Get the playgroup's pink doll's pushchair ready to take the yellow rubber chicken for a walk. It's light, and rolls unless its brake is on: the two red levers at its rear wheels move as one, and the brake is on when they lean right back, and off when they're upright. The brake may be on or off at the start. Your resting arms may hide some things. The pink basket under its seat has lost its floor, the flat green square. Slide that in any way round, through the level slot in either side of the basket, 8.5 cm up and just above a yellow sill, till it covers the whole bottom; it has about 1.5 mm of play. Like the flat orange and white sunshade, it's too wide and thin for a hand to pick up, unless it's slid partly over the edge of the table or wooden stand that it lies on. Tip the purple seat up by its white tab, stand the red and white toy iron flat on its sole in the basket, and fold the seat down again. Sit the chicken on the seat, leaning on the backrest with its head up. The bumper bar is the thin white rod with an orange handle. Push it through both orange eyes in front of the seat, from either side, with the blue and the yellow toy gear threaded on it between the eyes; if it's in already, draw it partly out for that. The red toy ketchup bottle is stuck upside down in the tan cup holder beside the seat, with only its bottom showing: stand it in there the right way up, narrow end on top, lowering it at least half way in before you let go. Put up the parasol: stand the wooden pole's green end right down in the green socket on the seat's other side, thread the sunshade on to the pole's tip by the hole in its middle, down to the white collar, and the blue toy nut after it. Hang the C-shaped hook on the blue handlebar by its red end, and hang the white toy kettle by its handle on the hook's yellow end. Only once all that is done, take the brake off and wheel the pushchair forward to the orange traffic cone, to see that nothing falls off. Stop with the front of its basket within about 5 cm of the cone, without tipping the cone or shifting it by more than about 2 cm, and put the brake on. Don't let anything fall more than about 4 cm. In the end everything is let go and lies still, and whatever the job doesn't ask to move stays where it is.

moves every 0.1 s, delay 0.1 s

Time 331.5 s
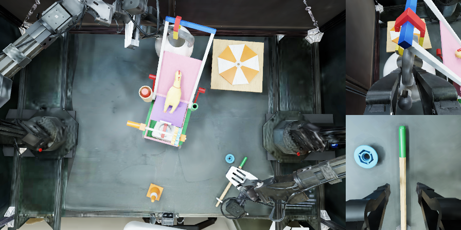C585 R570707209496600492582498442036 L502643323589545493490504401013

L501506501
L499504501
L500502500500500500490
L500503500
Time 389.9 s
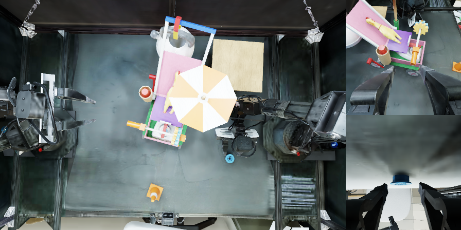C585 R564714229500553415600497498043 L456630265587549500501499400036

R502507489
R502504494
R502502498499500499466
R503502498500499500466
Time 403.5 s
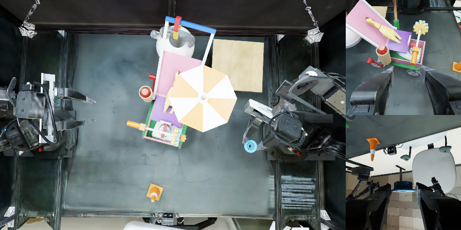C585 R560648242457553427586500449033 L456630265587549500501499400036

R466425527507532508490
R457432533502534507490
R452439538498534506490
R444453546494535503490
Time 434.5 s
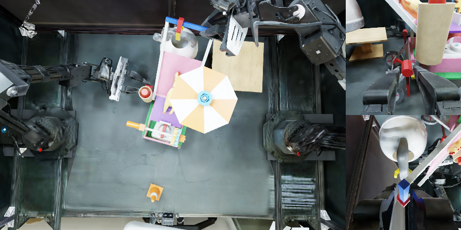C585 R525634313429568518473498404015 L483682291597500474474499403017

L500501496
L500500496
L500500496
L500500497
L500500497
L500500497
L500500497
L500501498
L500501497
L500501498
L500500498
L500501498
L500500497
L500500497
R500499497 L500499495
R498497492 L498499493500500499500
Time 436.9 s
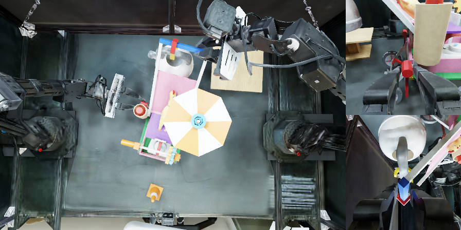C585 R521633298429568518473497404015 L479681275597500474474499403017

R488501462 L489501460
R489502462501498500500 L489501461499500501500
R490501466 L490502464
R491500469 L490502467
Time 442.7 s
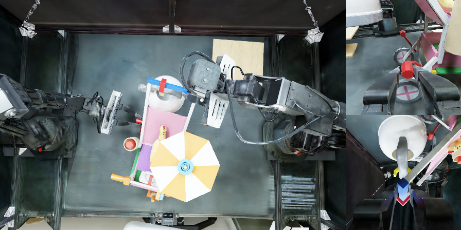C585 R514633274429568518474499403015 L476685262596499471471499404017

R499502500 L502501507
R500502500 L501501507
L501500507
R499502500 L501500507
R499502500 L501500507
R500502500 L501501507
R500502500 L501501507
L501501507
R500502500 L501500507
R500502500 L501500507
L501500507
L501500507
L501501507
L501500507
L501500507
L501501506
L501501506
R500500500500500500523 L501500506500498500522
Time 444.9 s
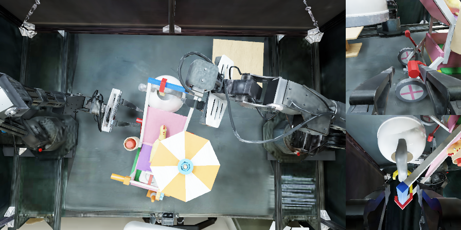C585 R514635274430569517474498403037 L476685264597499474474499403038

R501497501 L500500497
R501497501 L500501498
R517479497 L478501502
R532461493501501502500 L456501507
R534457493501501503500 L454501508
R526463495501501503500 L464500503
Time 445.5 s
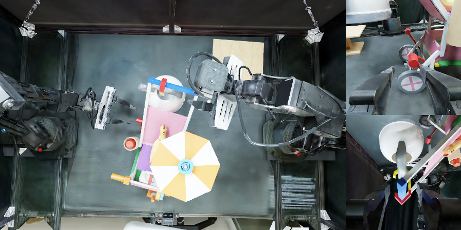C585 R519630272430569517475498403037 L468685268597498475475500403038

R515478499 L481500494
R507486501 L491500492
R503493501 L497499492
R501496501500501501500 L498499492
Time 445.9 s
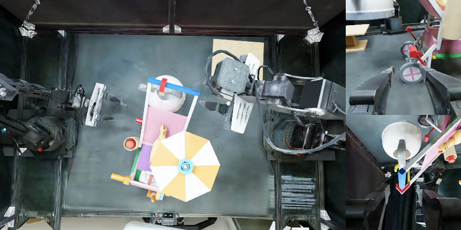C585 R524625271430569517475499403037 L462685269597498475475500403038

R501495501 L498499493
R501496501 L498500492
R502496501 L498501492
R502496501 L498501493
R502496501 L498501492
R502496501 L498501492
R502496501 L498501492
R502495501 L498501491
R502495501 L498501492
R502496501 L498500493
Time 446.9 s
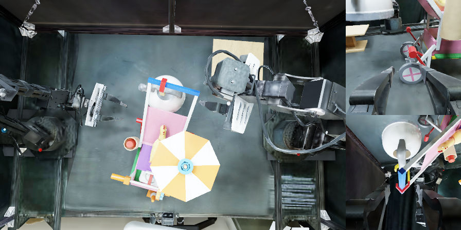C585 R524624271430569517475499403037 L462685269597498475475500403038

R501496501 L499500495
R501496501 L499500495
R501496501 L500500496
R501496501 L500500496
R501496500 L500500496
R501496501 L500499496
R501496501 L500499496
R501496501 L500500496
R501496501 L499500496
R501496501 L499500495
R502495501 L500500496
R501496501 L500500496
R501497501 L500500496
R501496502 L500500496
R500496501 L500500496
R501497501 L499500497
R501497500 L499500498
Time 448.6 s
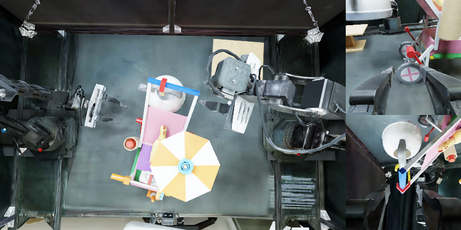C585 R524624271430569518474498403037 L462685268597498474474499403038

R500496500
R500497500
R500497500
R500497500
R500497500
R500498500
R500496501
R500497501
R500498500
hold
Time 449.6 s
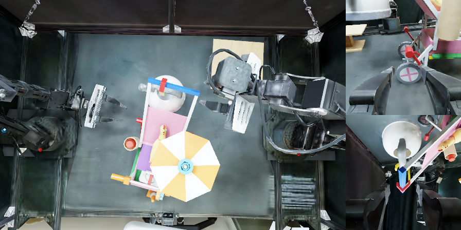C585 R524624271429569518474498403037 L462685268597498474474499403038

hold
hold
hold
hold
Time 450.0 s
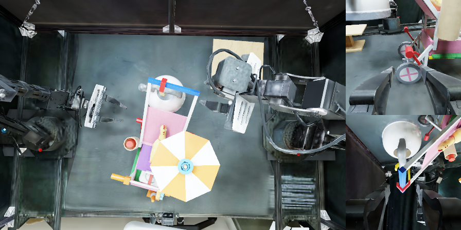C585 R524624271429569518474498403037 L462685268597498474474499403038

done
